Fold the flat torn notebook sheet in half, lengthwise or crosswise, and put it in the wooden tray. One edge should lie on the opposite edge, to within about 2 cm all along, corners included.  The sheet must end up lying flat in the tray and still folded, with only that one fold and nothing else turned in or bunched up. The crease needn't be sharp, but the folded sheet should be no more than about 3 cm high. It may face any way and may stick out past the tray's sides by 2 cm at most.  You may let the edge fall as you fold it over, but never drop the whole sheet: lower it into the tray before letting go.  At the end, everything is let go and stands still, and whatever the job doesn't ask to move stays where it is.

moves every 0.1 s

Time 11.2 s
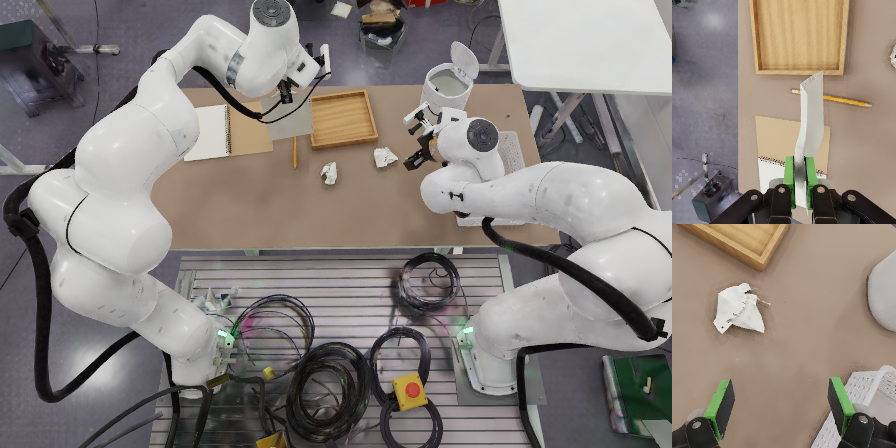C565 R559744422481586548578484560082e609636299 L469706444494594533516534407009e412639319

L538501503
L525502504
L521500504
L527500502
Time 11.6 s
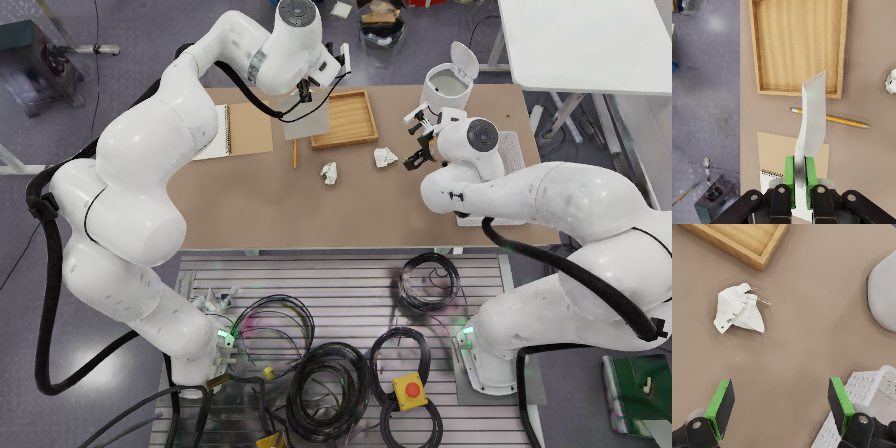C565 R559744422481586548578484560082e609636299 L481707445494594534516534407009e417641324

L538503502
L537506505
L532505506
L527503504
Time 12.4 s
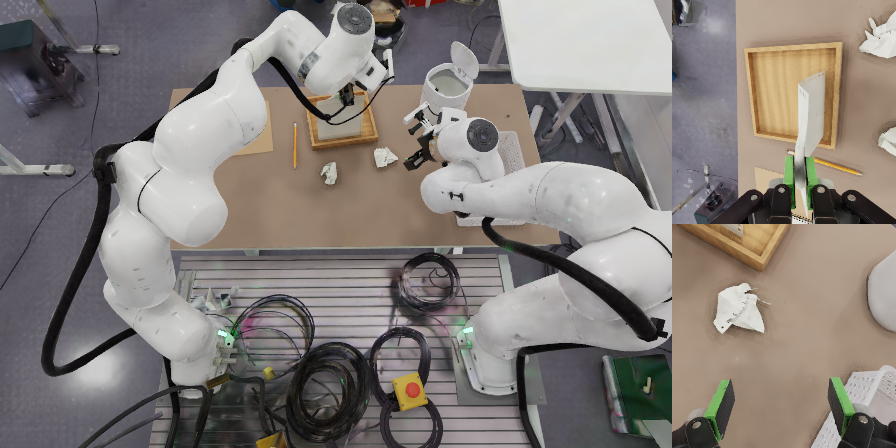C565 R559744422481586548578484560082e609636299 L505715449494594533516534407009e430650337

L504519515
L503526525
L501526529
L498511521
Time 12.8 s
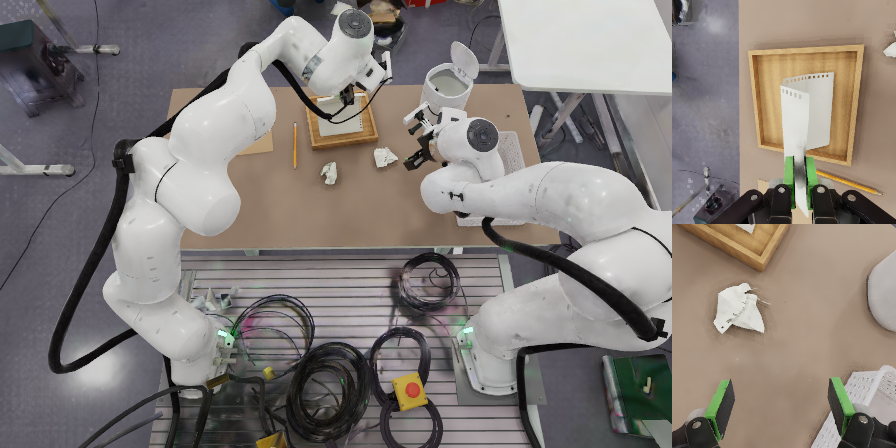C565 R559744422481586548578484560082e609636299 L505724459493594533516534407009e434655344

L497507521
L498507526
L496510529
L497510529
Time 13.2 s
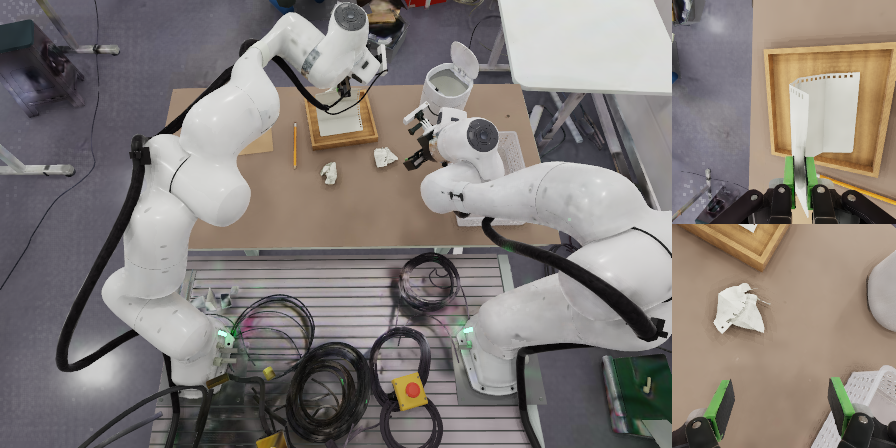C565 R559744422481586548578484560082e609636299 L503728469494594534516534408009e436662350

L496506528
L495507529
L496513529
L497516528
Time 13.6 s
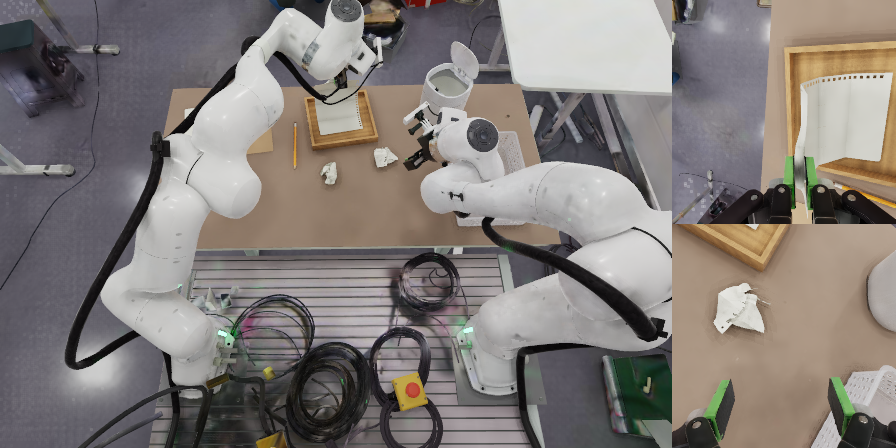C565 R559744422481586548578484560082e609636299 L501732481493594534516534407009e438670358

L498512520
L498517511
L500522503
L502525493
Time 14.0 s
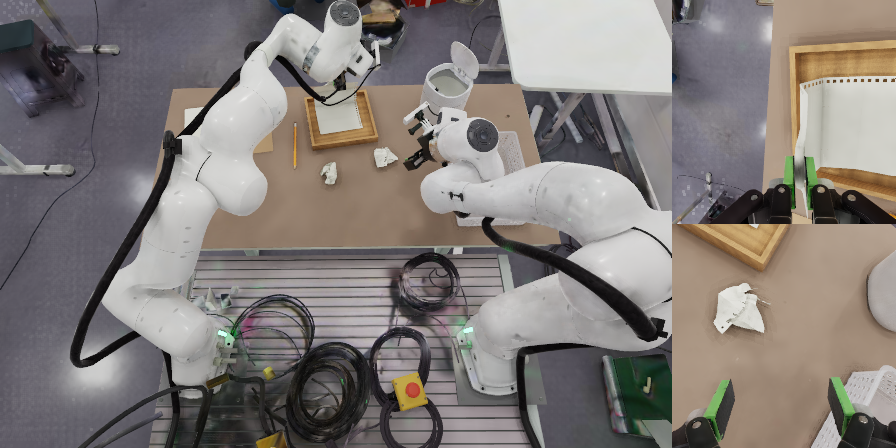C565 R559744422481586548578484560082e609636299 L501741485493594533516534407009e439675361

L503523484
L504515472
L504512467
L502510477
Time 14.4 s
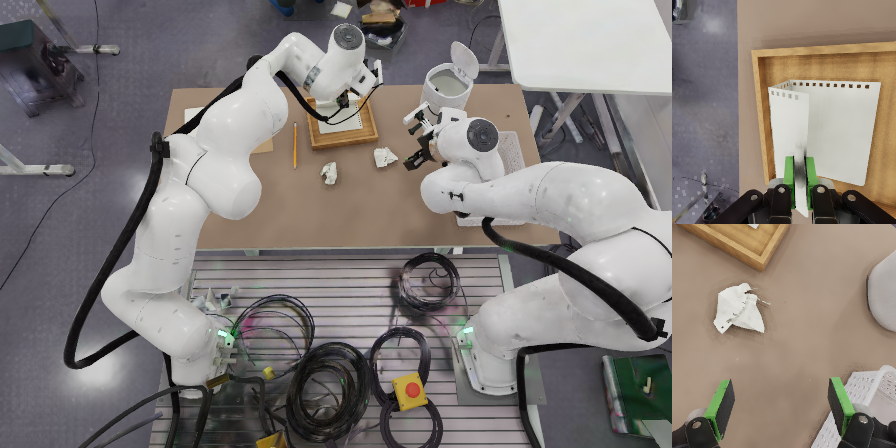C565 R559744422481586548578484560082e609636299 L503748474494594533516534407009e438668356

L502512478
L502514476
L503513476
L503512481
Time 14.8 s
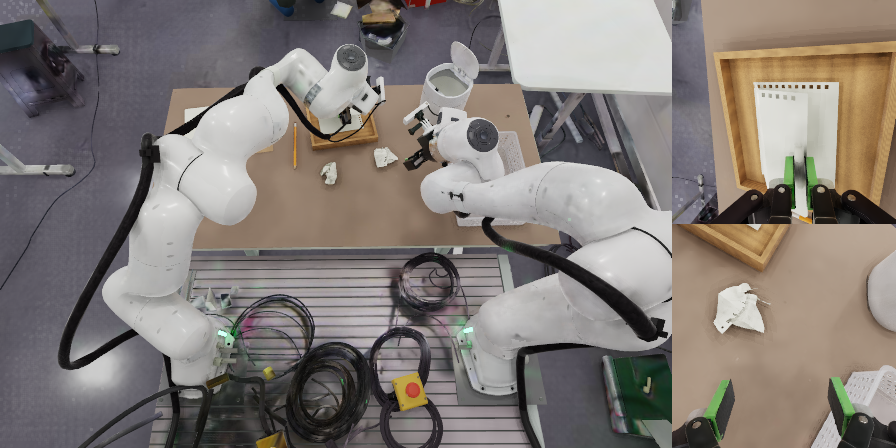C565 R559744422481586548578484560082e609636299 L504753465494594533516534407009e438663351

L501512486
L502514485
L501509489
L499506494
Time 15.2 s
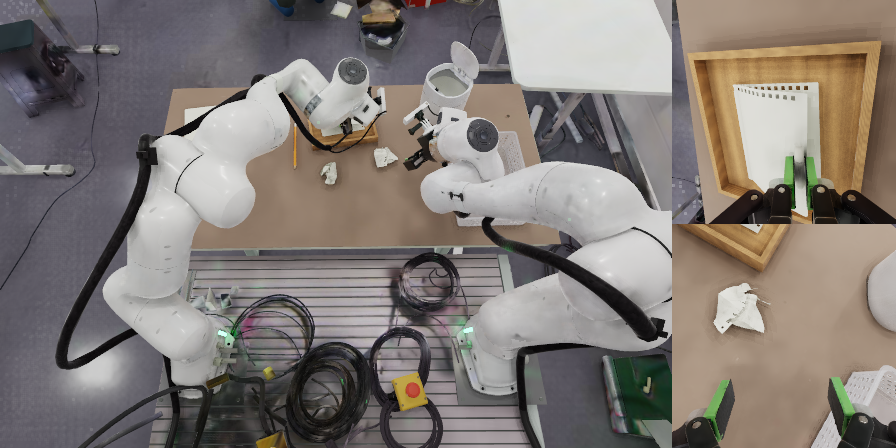C565 R559744422481586548578484560082e609636299 L505758460494594533516534407009e438662349

L499508497
L501509497
L501508498
L501506498
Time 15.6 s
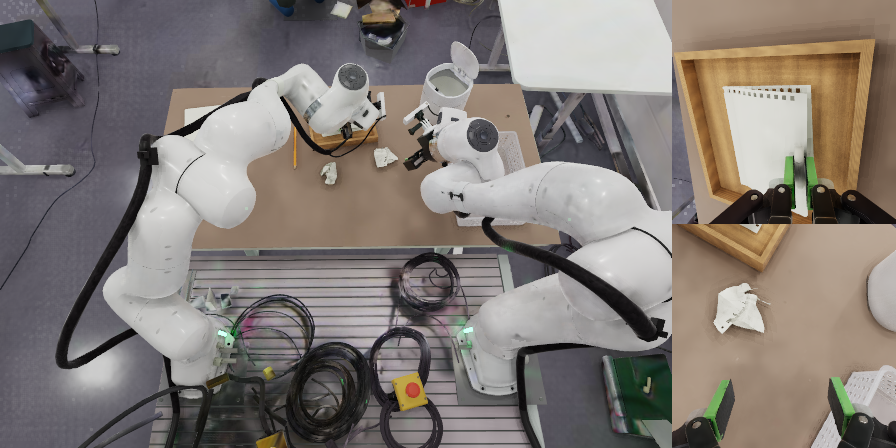C565 R559744422481586548578484560082e609636299 L505761459494594533516534407009e438662350

L500507498
L500507498
L500505499
hold
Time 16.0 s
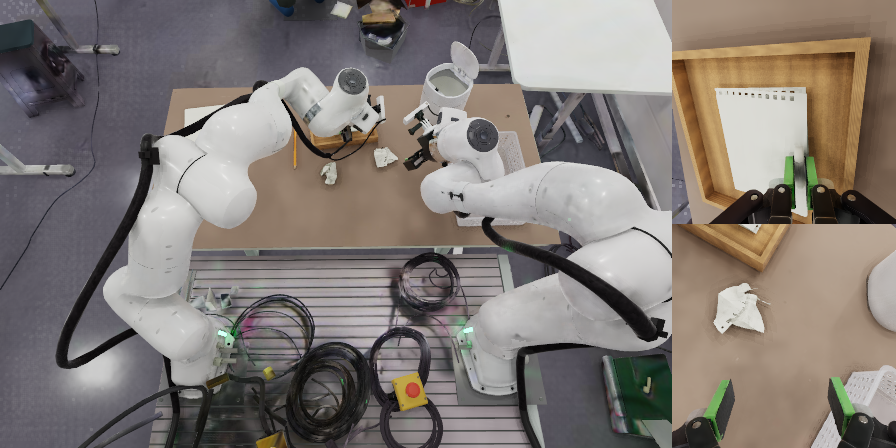C565 R559744422481586548578484560082e609636299 L505763458494594533516534407009e438662350

hold
hold
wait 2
L500499499500500500514
L500499499500500500514
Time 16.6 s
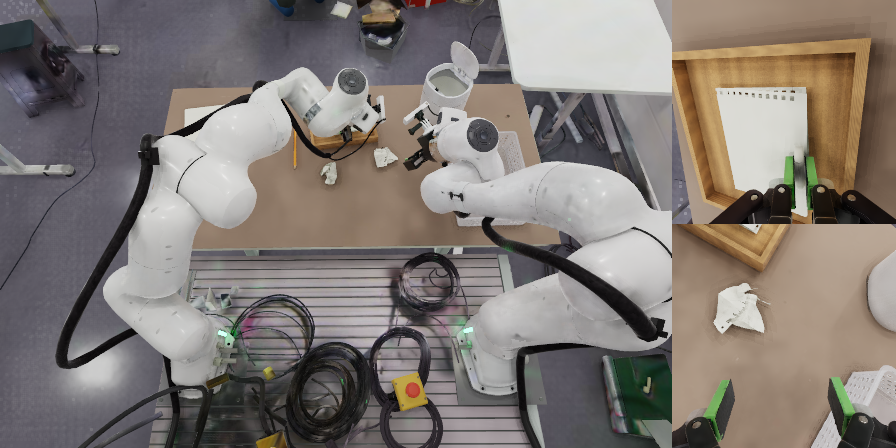C565 R559744422481586548578484560082e609636299 L505763458494594533516534407013e438662349

L500496499500500500514
L500493498500500500506
L501480495
L501471491
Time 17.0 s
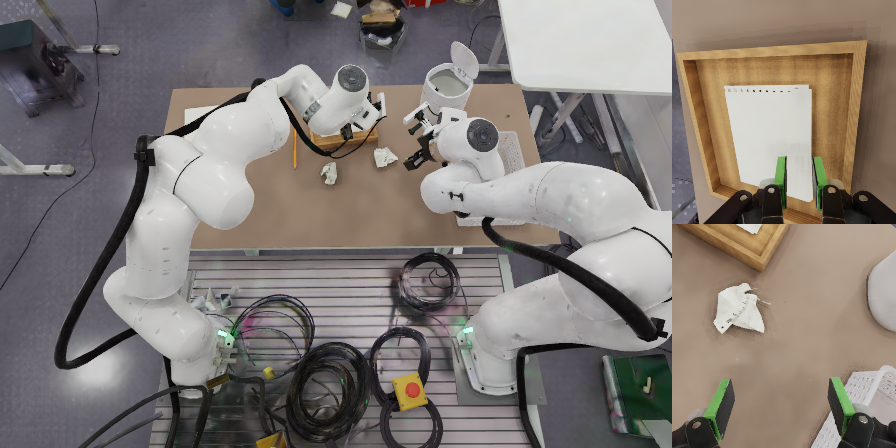C565 R559744422481586548578484560082e609636299 L505758457494594534516535408023e437660347

L502459486
L502455484
L502455484
L502459484
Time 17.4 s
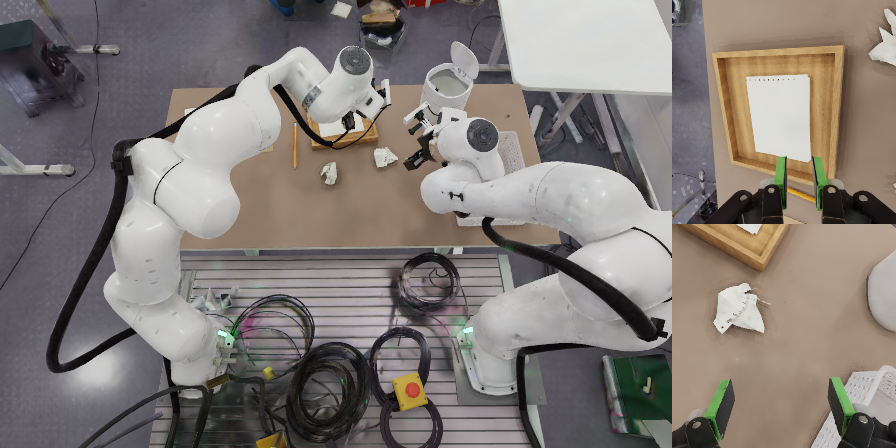C565 R559744422481586548578484560082e609636299 L506739451494594534516535408023e433653341

L502479491
L501495497
L501505501
L502502501
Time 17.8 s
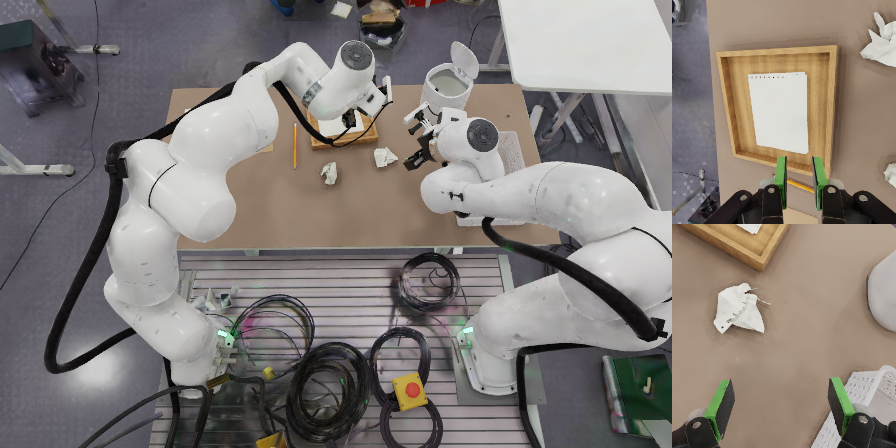C565 R559744422481586548578484560082e609636299 L507736450494594534516534408023e433652339

L501498500
hold
hold
hold
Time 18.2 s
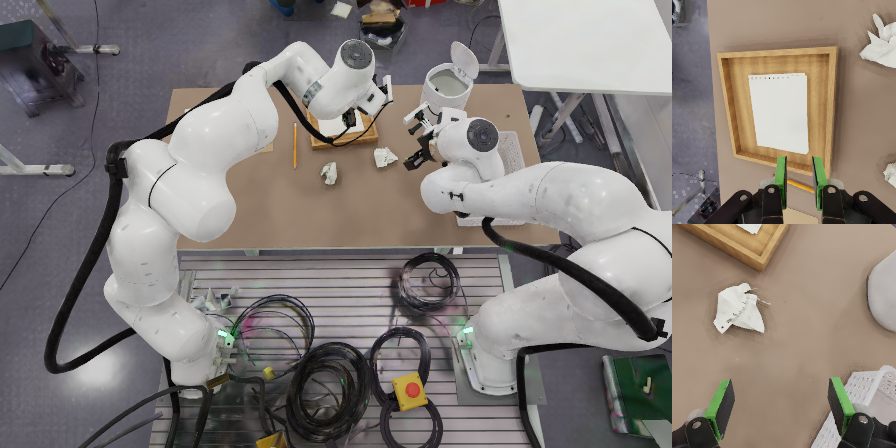C565 R559744422481586548578484560082e609636299 L507736450494594534516534407023e433652339

hold
hold
hold
hold
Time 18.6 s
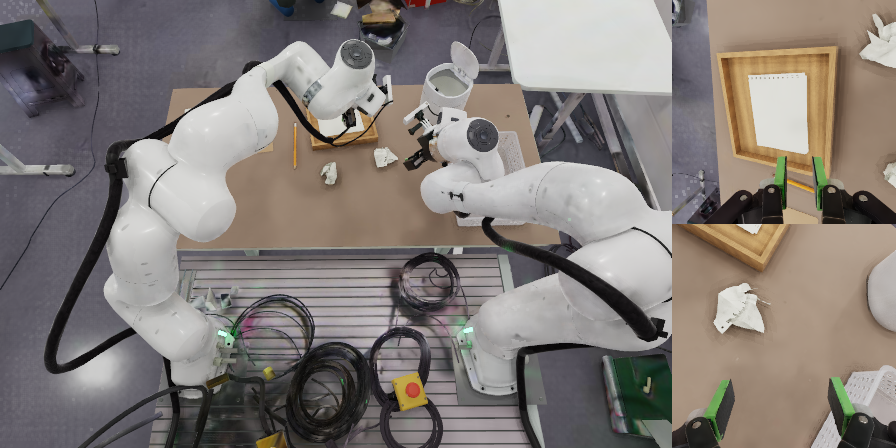C565 R559744422481586548578484560082e609636299 L507736450494594534516534407023e433652339

hold
hold
hold
hold
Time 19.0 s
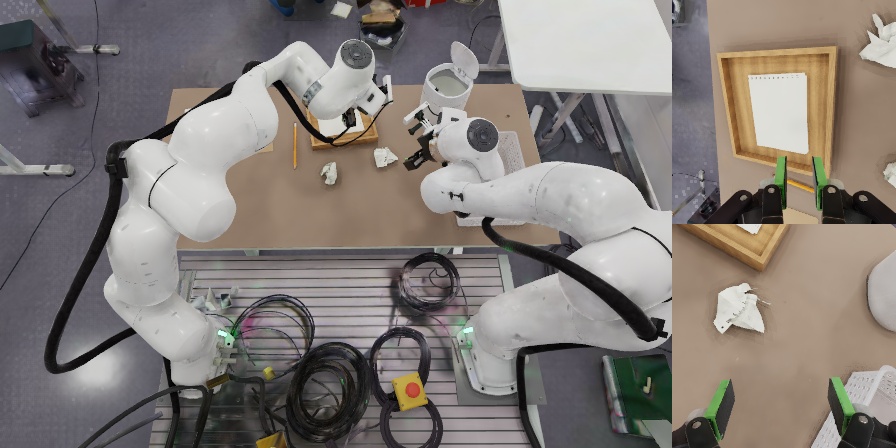C565 R559744422481586548578484560082e609636299 L507736450494594534516534407023e433652339

hold
hold
hold
hold
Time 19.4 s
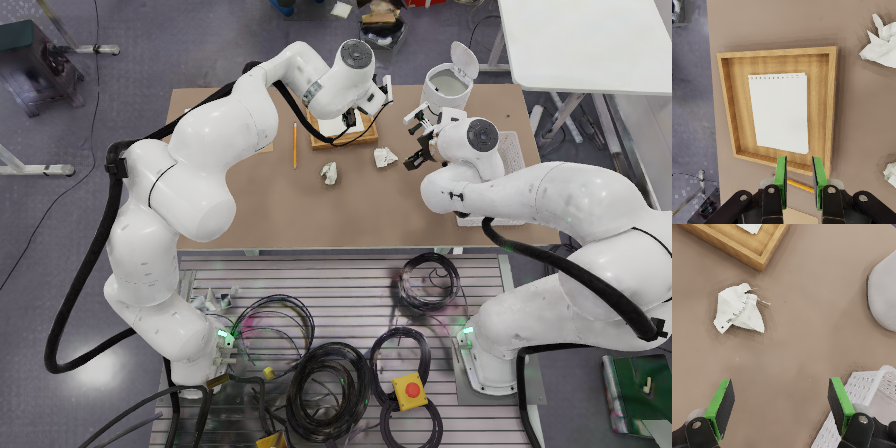C565 R559744422481586548578484560082e609636299 L507736450494594534516534407023e433652339

done
